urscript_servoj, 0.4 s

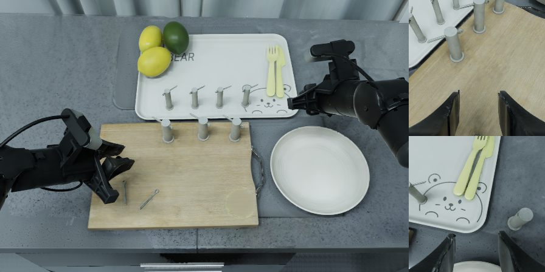R joints 14 96 -81 5 39 -5, 448 -184 125, 62 18 -77, 27 -96 -1, 35. L joints 3 74 -49 -56 51 85, 306 170 116, 46 -60 -65, -79 -61 0, 29. Camera 5 11 705, 51 2 -86, 3 -100 -1
servoj([0.2374, 1.6732, -1.4068, 0.0833, 0.6786, -0.0948]) # right
rq_move(165) # right
servoj([0.0561, 1.2874, -0.8574, -0.9806, 0.8957, 1.4829]) # left
rq_move(181) # left

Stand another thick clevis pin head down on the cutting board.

servoj([0.1303, 1.7062, -1.3744, -0.0677, 0.6246, 0.1016]) # right
rq_move(163) # right
servoj([0.0420, 1.1982, -0.8472, -0.8973, 0.8676, 1.3160]) # left
